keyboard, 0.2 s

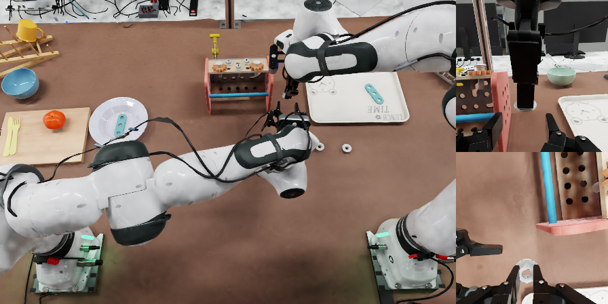R 189 893 664, -7 100 -2, 7 2 100, 20. L 185 910 622, 8 21 98, 100 3 -8, 55. Camera 1049, -2 90 44, 100 2 0

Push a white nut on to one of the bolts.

R> x19
